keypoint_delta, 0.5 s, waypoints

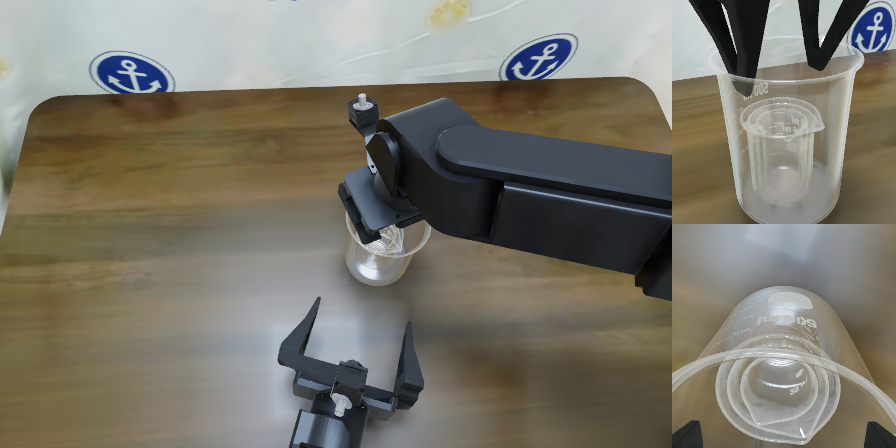R 79 494 239, -3 100 6, 91 0 42, 62. L 49 515 124, 26 9 96, 97 0 -26, 100. Camera 610, 4 91 42, 100 -4 0

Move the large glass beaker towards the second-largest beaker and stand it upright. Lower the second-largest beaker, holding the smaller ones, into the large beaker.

R499424505480499497512500513 L500500500504500499496500501
